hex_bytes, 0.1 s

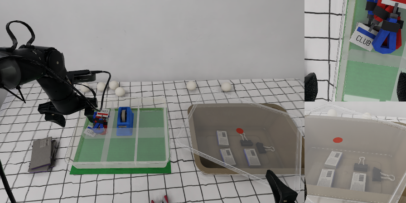R 293 401 163, -10 33 94, 99 -3 12, 100. L -230 431 341, -3 99 11, 99 1 15, 73. Camera 546, -2 73 69, 100 3 0

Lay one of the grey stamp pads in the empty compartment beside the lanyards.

8008008008008008000007D17647FB7FB7F97D9428
